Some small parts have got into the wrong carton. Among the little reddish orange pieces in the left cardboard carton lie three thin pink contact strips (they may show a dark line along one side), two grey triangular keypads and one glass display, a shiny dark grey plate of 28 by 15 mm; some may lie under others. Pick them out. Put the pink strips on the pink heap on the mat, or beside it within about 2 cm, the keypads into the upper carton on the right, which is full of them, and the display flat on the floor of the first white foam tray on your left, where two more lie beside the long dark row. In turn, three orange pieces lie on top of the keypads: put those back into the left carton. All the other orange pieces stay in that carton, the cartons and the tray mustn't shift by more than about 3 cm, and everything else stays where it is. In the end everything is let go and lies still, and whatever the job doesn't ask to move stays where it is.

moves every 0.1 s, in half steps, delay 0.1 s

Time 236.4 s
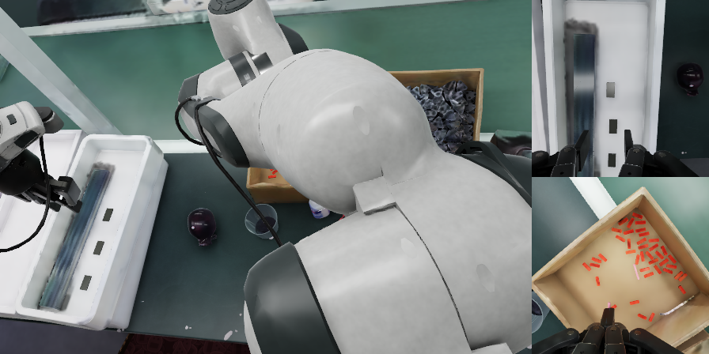C558 R465689373500600500569500572001e507574269 L369665339500600500598500482040e381545232

R525420445
R536422416500504500498
R544434393
R549448383
R539466404
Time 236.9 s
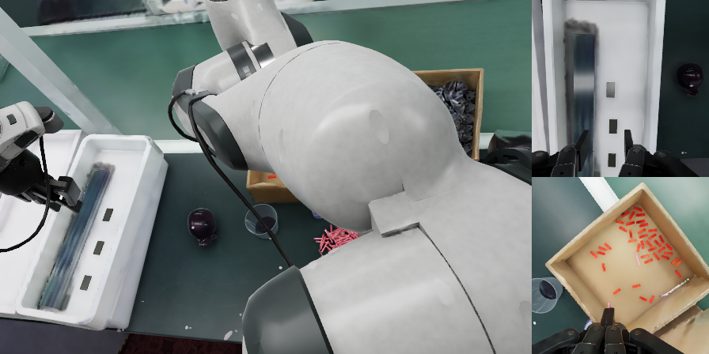C558 R469678364500600500570501571001e509566262 L369665339500600500598500482040e381545232

R539476406502502500499
R539484406
R545488397
R536488416
R538494414504502502499
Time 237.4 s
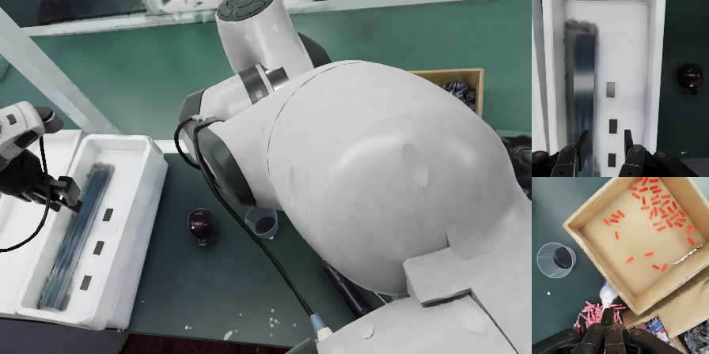C558 R475676350500600498571501570001e512557250 L369665339500600500598500482040e381545232

R538502412
R543512404504504502499
R535508422
R531524429
R530538435
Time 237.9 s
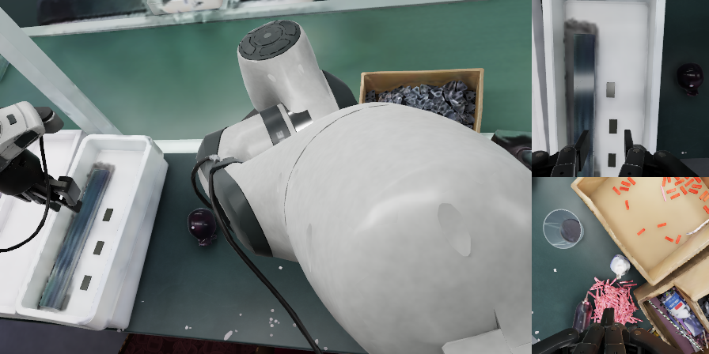C558 R481680336500600498572501569001e514552242 L369665339500600500598500482040e381545232

R530556433
R525544447
R520552458504502502499
R517558470
R514566475
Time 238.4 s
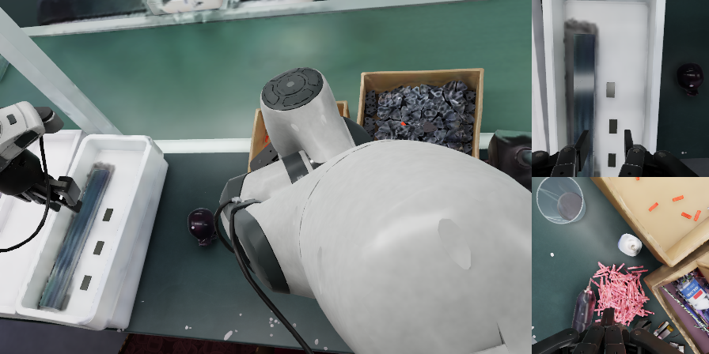C558 R484690329500600499573501569001e515552242 L369665339500600500598500482040e381545232

R512574483504504500499
R509572491
R508566497
R508550501
R508540503504504498498
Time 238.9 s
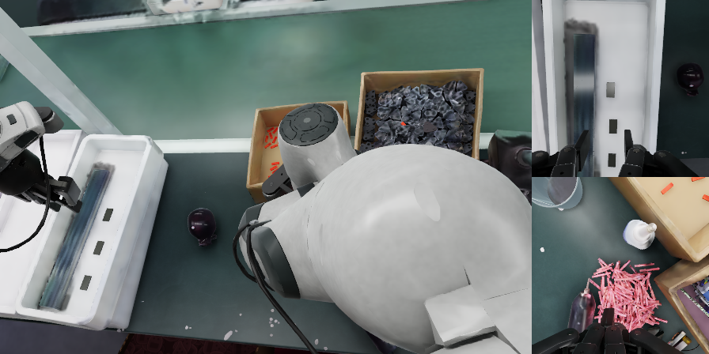C558 R484702326498600498573503568001e514554247 L369665339500600500598500482040e381545232

R509532505506504495498
R509526505506502495499
R509524505506502495499
R507522505506502495499
R507516505506502495499
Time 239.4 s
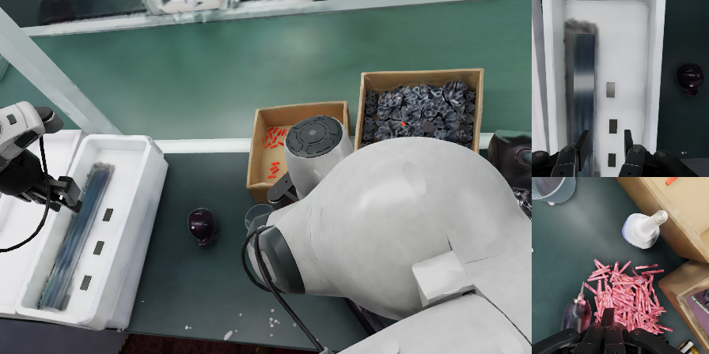C558 R484707326498600498573502568001e514557251 L369665339500600500598500482040e381545232

R507516505504502496499
R505516506504502496499
R505514506506502495499
R505512508506502497499
R505508508506502497499
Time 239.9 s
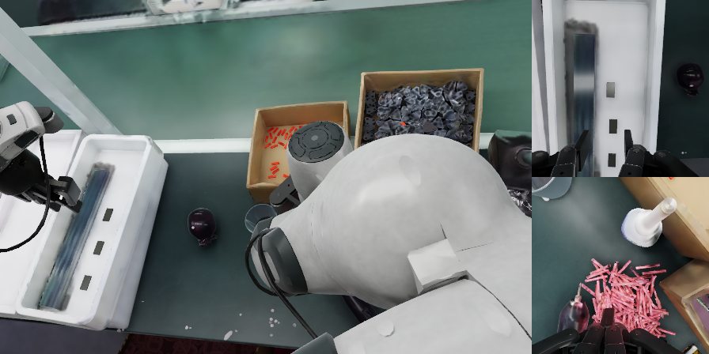C558 R485709326498600498573502568001e513558252 L369665339500600500598500482040e381545232

R505504506504502496499
R505502506504502496499
R505502506504502496516
R503500506504502498516
R500502504504502498513
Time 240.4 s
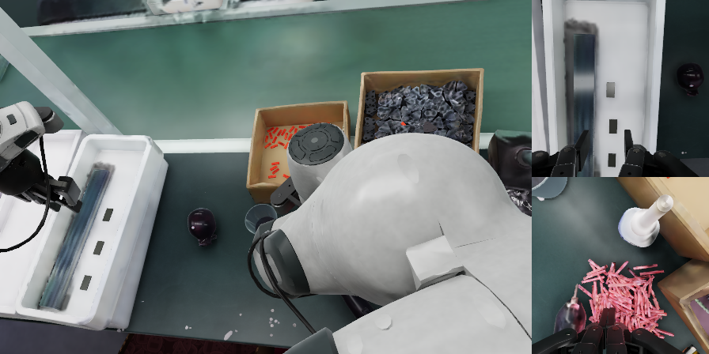C558 R485710326499600500574501567013e513558253 L369665339500600500598500482040e381545232

hold
hold
hold
hold
hold
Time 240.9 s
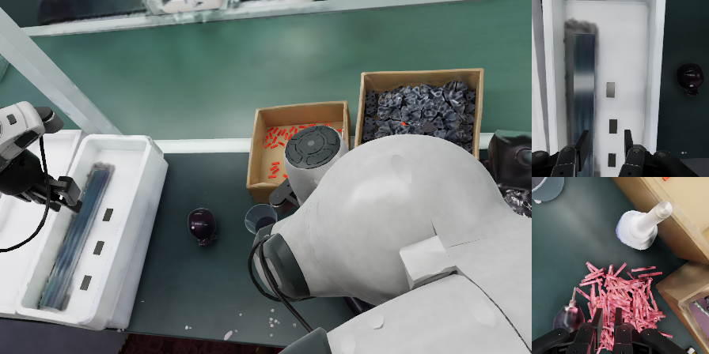C558 R485710327500600501574499567017e513557251 L369665339500600500598500482040e381545232

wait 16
R500476498
R500454498
R502414500
R506380499498502500500
R515354511
R524340524496506502500
R541354552494506505500
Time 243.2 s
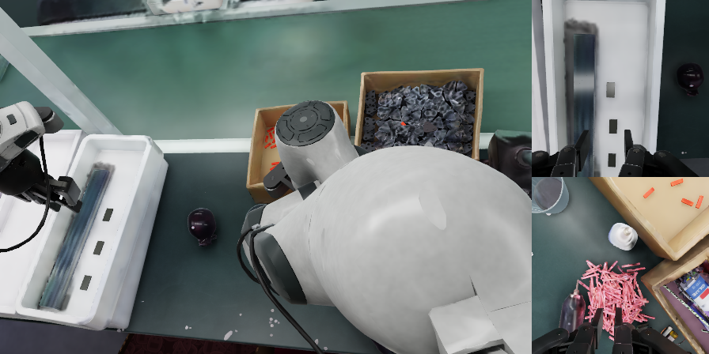C558 R487692330502600503575497566017e515552243 L369665339500600500598500482040e381545232

R553374575494504505500
R554418585493502507500
R550454588493502507500
R544480584493500507500
R526498568491500507500
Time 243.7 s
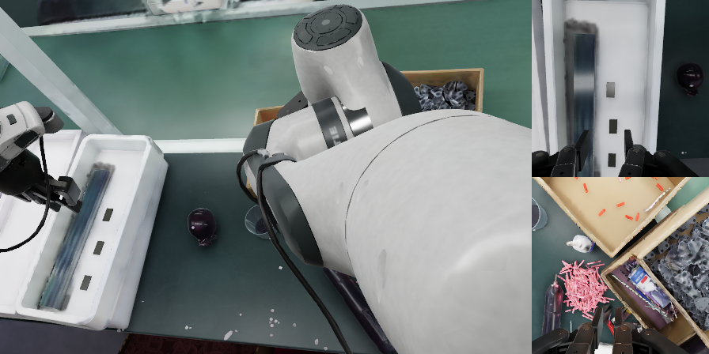C558 R500673343503600504578495562017e518550238 L369665339500600500598500482040e381545232

R523510572491500507500
R525514578491500507500
R532514587493498507500
R527512576493498507500
R529518578493498507500
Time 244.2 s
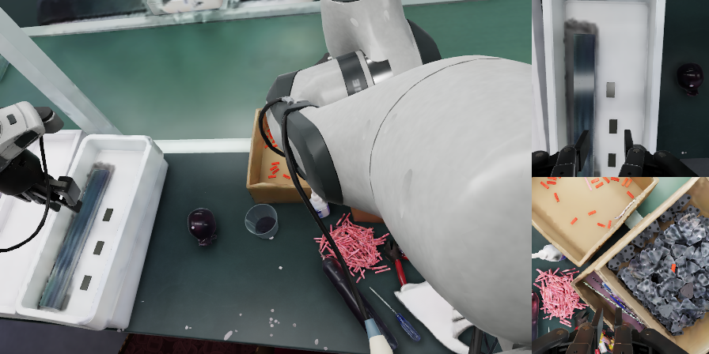C558 R508673355503600504579495561017e520554246 L369665339500600500598500482040e381545232

R532522581493498507500
R535526589493500507500
R523524572493498507500
R520534566493498507500
R516538559493498509500
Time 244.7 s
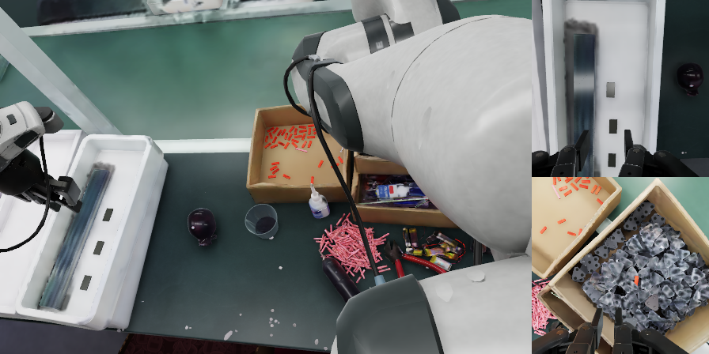C558 R516676367503600503580496560017e521559256 L369665339500600500598500482040e381545232

R513540555493498509500
R508536547495498509500
R502536538495498509500
R497536530495498509500
R492534525495496509500
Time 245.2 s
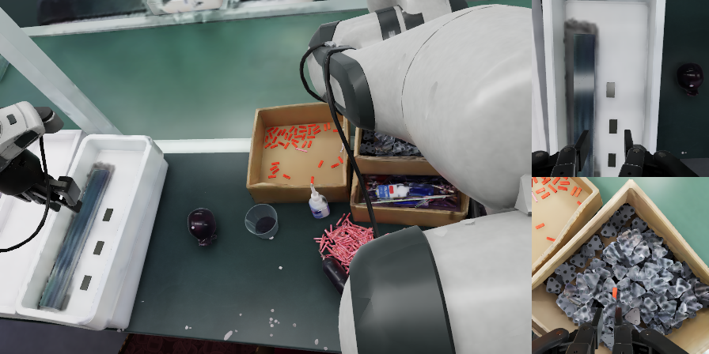C558 R520681373503600502581496559017e523564262 L369665339500600500598500482040e381545232

R492530523495496509500
R492528521497496508500
R492522519497498508500
R492524519497498508500
R490526517499498508500
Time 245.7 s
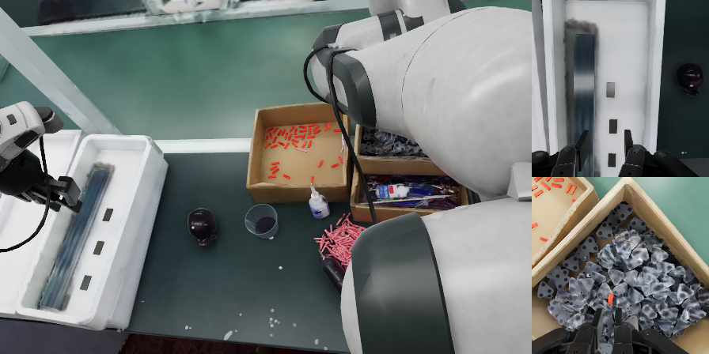C558 R520684374503600501581497559017e523567265 L369665339500600500598500482040e381545232

R490526517499496508500
R490522517499496508500
R490516517499496508500
R490512517499498508500
R490510517499498508500
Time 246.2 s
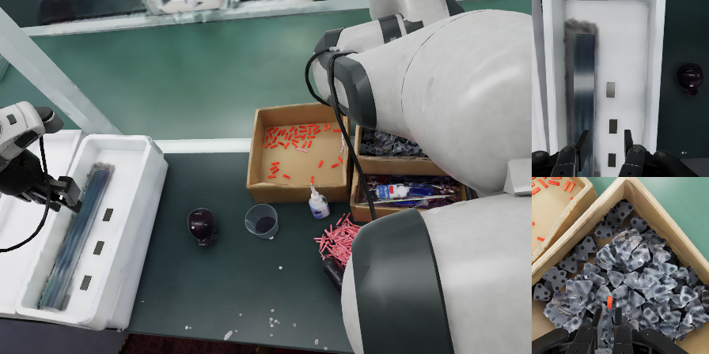C558 R520686374503600501581497559017e523568266 L369665339500600500598500482040e381545232

R490510517499498508500
R491510515499498506500
R493508509
R494506505
R496500498
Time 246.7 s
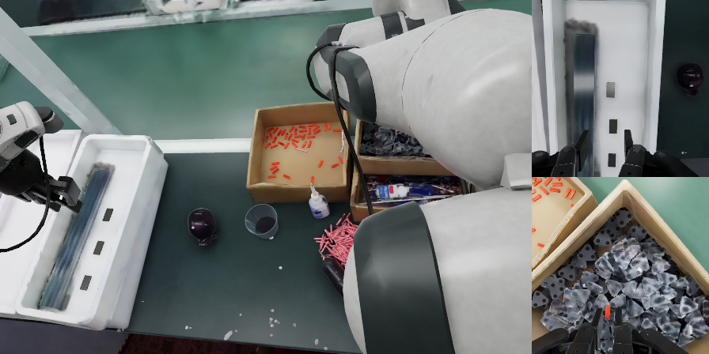C558 R519688377500600501580500560017e523569267 L369665339500600500598500482040e381545232

R498496496
R499494494
R499496494
R499496494
R499498494
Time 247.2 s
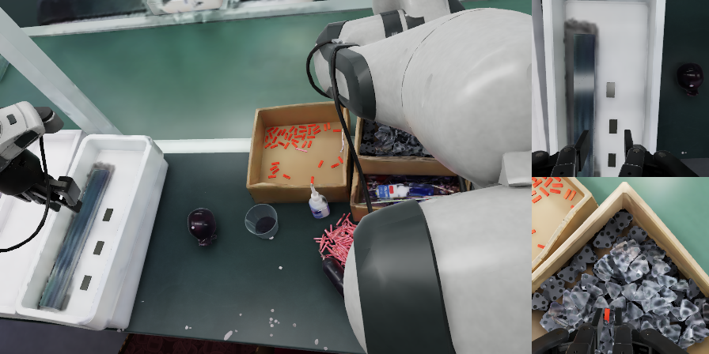C558 R519688376500600500580500560017e523570268 L369665339500600500598500482040e381545232

R498498496
R498498496
R498496496
R500498496
R500498496
R500498496
R499500494
R497504494
R499506492
R499510492
R499510494
R499512494
R500510496
R500510498
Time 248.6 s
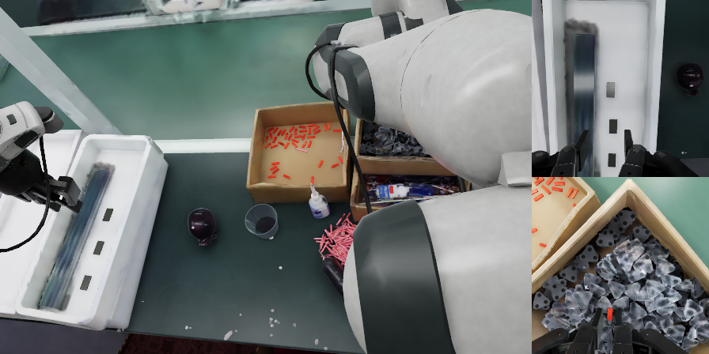C558 R518689376500600500580501560017e523570268 L369665339500600500598500482040e381545232

R500510498
R500510500
R500508500
R500508500
R500508500
R500506502
R500504504
hold
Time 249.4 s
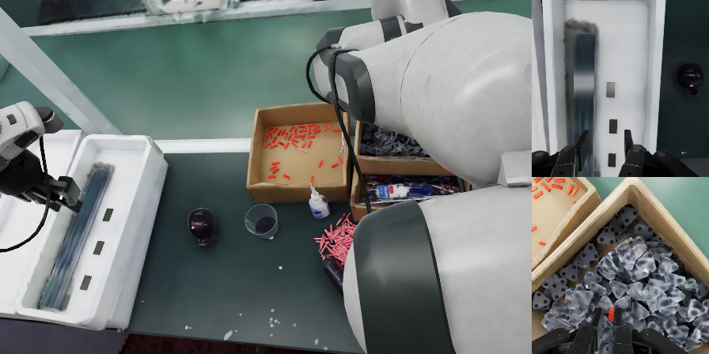C558 R518690375500600500580501560017e523570268 L369665339500600500598500482040e381545232

hold
hold
hold
hold
R500502500
hold
R500504500
R500504500
R500504500
R500504502
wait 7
R502500502
R504502504
R504502504500500500483
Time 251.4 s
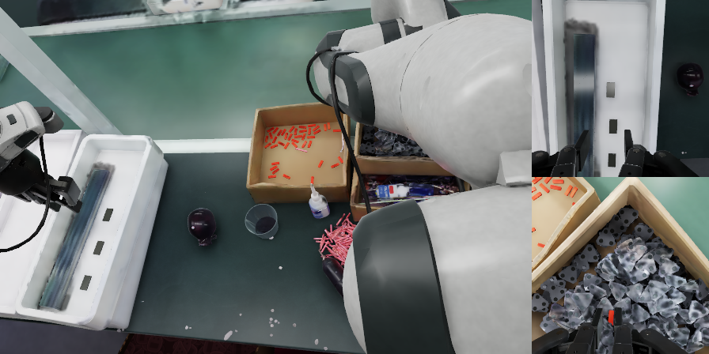C558 R518690375499600500580500560017e523570268 L369665339500600500598500482040e381545232

R504502504500500500483
R504502502500500500487
R504500502
R504500502
R504500502
R504500502
R504500502
R504500502
R504500502
R502492502
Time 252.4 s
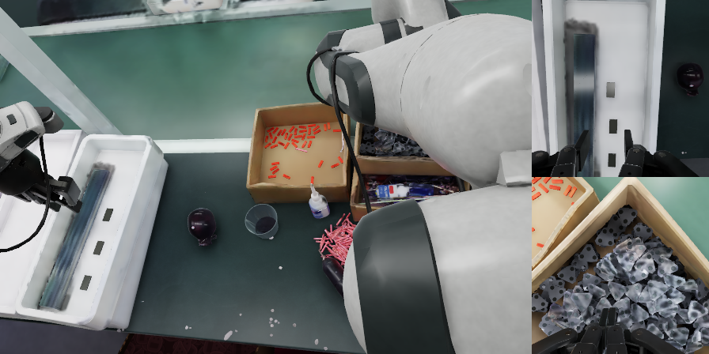C558 R519690375500600500580500559004e523570268 L369665339500600500598500482040e381545232

R500484502
R500464502
R500444500
R499418494
R499396488
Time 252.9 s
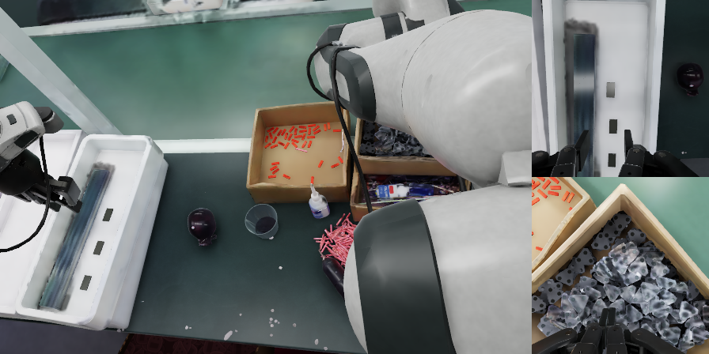C558 R519687378500600502581499559004e523569267 L369665339500600500598500482040e381545232

R498412482
R498436480
R496466478
R496484478
R496492478
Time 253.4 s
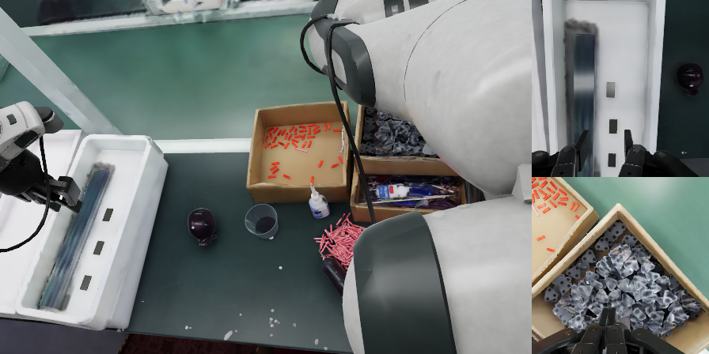C558 R519677378500600502581499559004e523567265 L369665339500600500598500482040e381545232

R496492480
R496490482
R497490486
R495490488
R495494490
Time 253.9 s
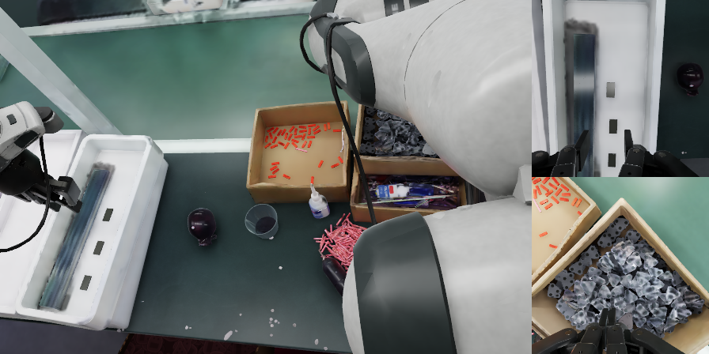C558 R519676377500600500581500559004e523566264 L369665339500600500598500482040e381545232

R495498492
R498500496
hold
hold
hold
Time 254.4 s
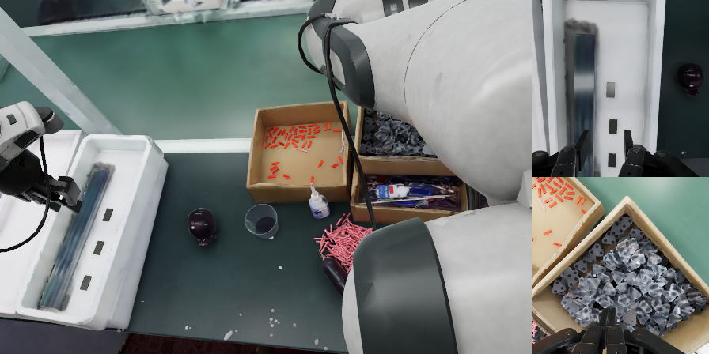C558 R519675375500600500580500560004e523565263 L369665339500600500598500482040e381545232

hold
R498502504
R498502504
R498502504
R498502504
R500502504
R482492506500496500496
R467482507500492500496
R439482510500488500496
R419482512500484500496
R421486509500484498496
R417494510500484496496
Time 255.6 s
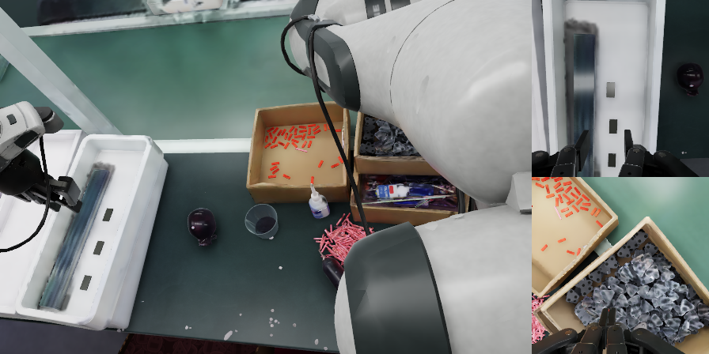C558 R508674376498600501576501565004e521565263 L369665339500600500598500482040e381545232

R417500510498482496496
R415506514497482494496
R439508516497486494496
R442522520497486492496
R440534522499484492496
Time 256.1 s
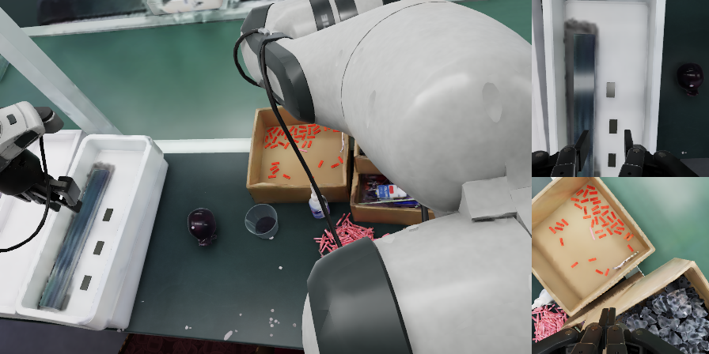C558 R492673376496600501569502572004e517567264 L369665339500600500598500482040e381545232

R430544525499482492496
R446538523499486492496
R452552527499486492496
R458566528501484492496
R457580530501482494496
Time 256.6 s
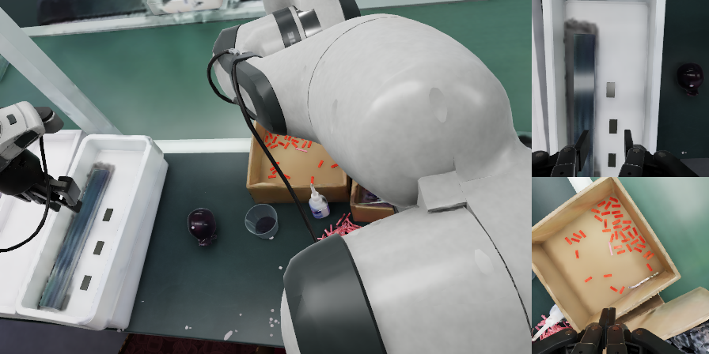C558 R480681376497600499561503579004e513572268 L369665339500600500598500482040e381545232

R467566529503486494496
R475576529503486494496
R481582528503484494496
R483588528503482494496
R486590525503482494496
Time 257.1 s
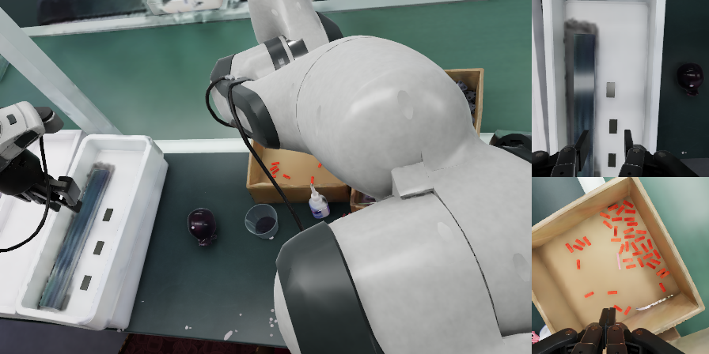C558 R475693376497600499555503584004e511577273 L369665339500600500598500482040e381545232

R490584525503484494496
R494572525503486494496
R496554524505488493496
R496544524505490493496
R496538524505492493496
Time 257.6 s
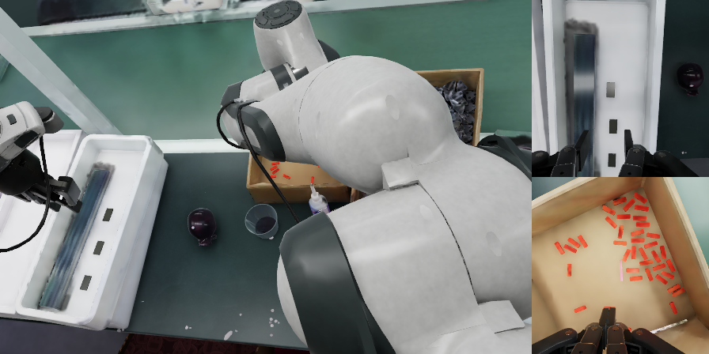C558 R474705377497600499549502587004e510583277 L369665339500600500598500482040e381545232

R496534522504494496496
R498532520504494496496
R498532520503494494496
R498526520503494494496
R498526520503496494496
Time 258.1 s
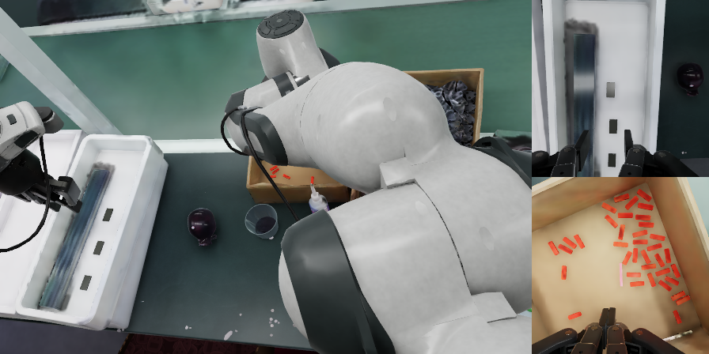C558 R474709377497600498547503588004e510586278 L369665339500600500598500482040e381545232

R498528520504496496496
R498526520504496496496
R498522520503496494496
R500518520503498494496
R500514520505498493496
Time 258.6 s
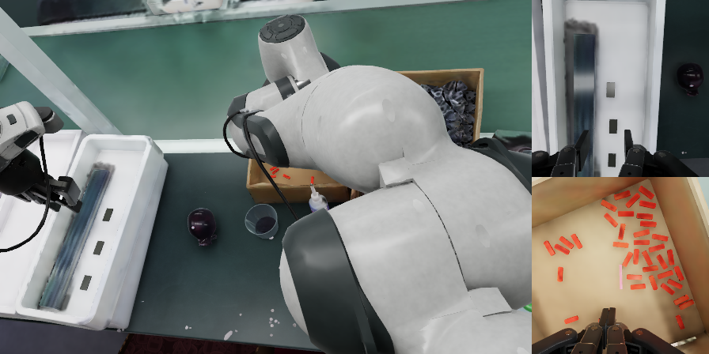C558 R474711377497600498546503589004e510587279 L369665339500600500598500482040e381545232

R500512518505498493496
R500512518503498494514
R499512514504498496512
R499510512502500496510
R501506508
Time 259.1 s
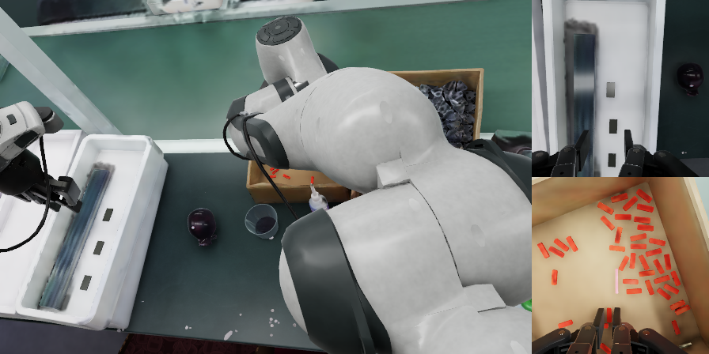C558 R473713379499600500544501590016e509589280 L369665339500600500598500482040e381545232

R502500504
R502498502
R504496498
R504496496
R503498494
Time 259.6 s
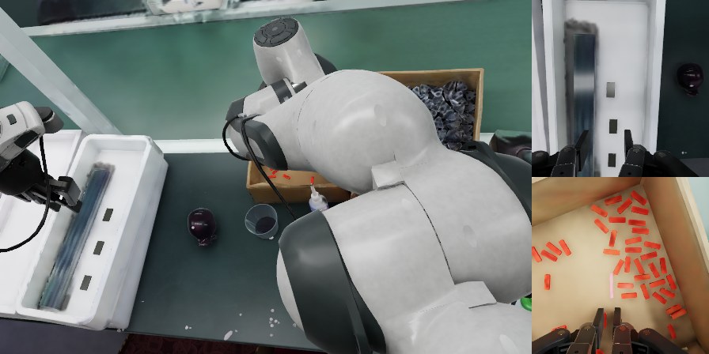C558 R473713380500600501545499589015e508590280 L369665339500600500598500482040e381545232

R501498494
R501498494
R501498494
R501496494
R500496496
R500496496
R500496498
R500496498
R500496498
R500496498
R500496498
hold
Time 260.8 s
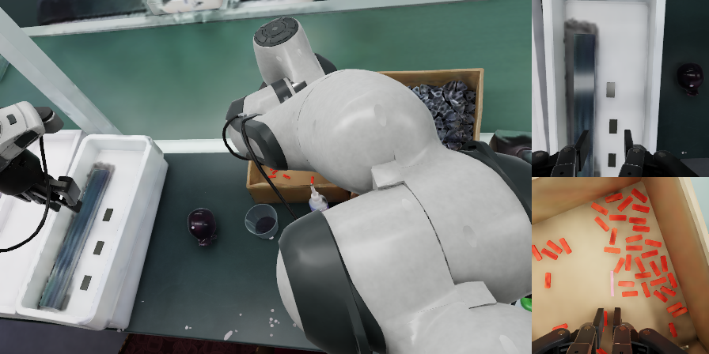C558 R474713380500600500545500589015e508590280 L369665339500600500598500482040e381545232

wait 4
R498502500
R494504503
R492506505
R491508507
R491510509
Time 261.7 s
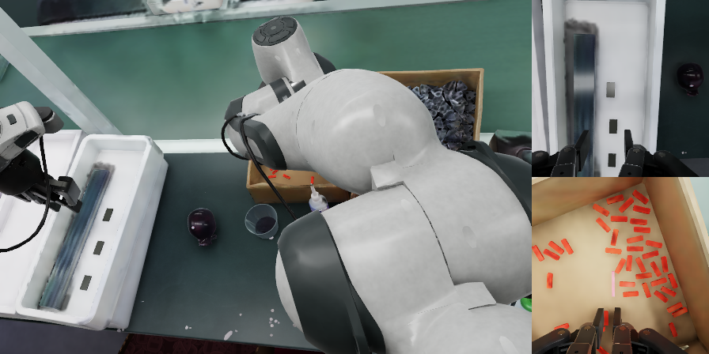C558 R473713380500600500545500589015e508590280 L369665339500600500598500482040e381545232

R491510511
R493510511
R495510513
R495510513
R497510512
R497510512
R497510512
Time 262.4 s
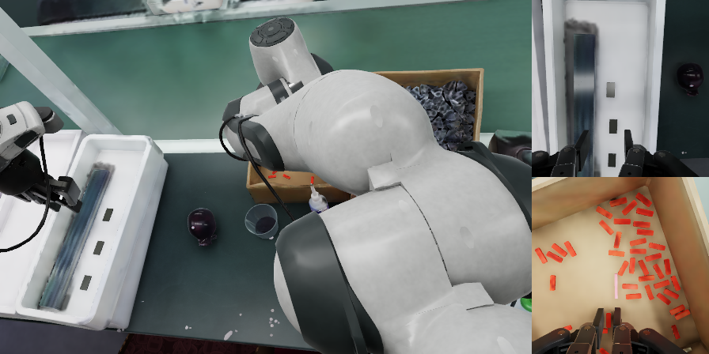C558 R472713380500600500545500589015e508590280 L369665339500600500598500482040e381545232

R497510510
R497508508
R496504504
hold
hold
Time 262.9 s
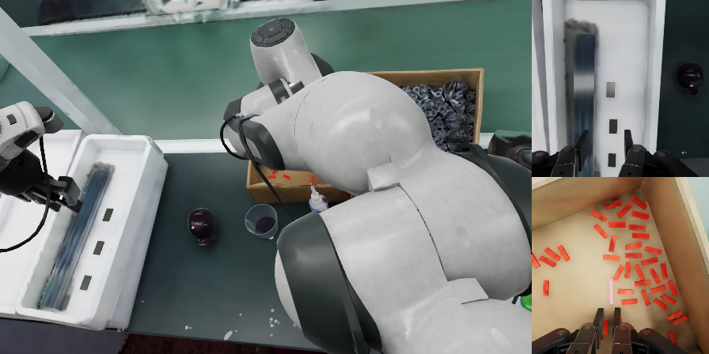C558 R472714381500600500545500589015e507592281 L369665339500600500598500482040e381545232

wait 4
R498498498
R494498501
R490498501
R486498505
R485500507
R485500509
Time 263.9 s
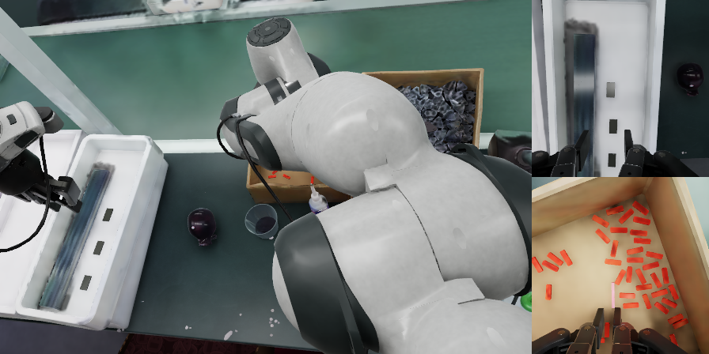C558 R470714381500600500545500589015e507592281 L369665339500600500598500482040e381545232

R487504509
R487504509
R491506509
R495506507
R499506506
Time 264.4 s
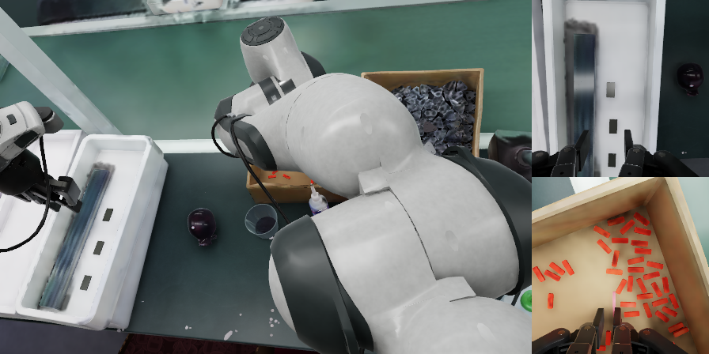C558 R468714382500600500545500589015e506594281 L369665339500600500598500482040e381545232

R500504504
R500504504
R500502504
hold
hold
hold
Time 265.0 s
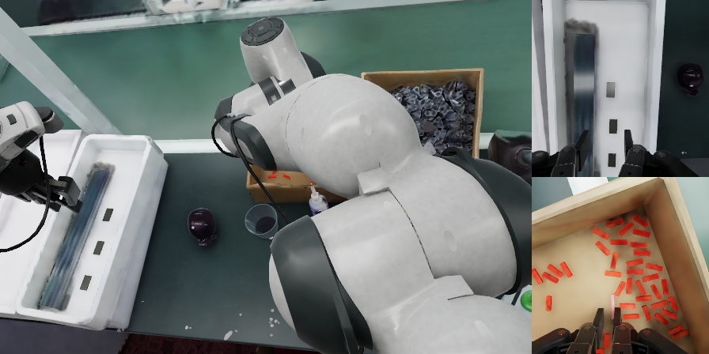C558 R468714382500600500545500589015e506594282 L369665339500600500598500482040e381545232

hold
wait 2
R500502500
R500504500
R500504500500500500485
R500504500500500500485
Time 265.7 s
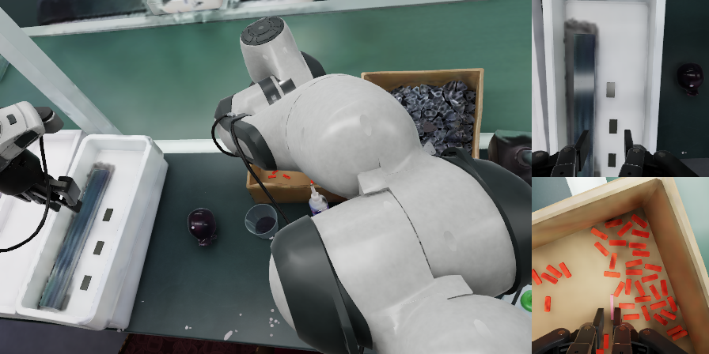C558 R468714383500600500545500589011e506595282 L369665339500600500598500482040e381545232

R500504500500500500488
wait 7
R500494500
R500484500
R502462500
R502442500
R506410497
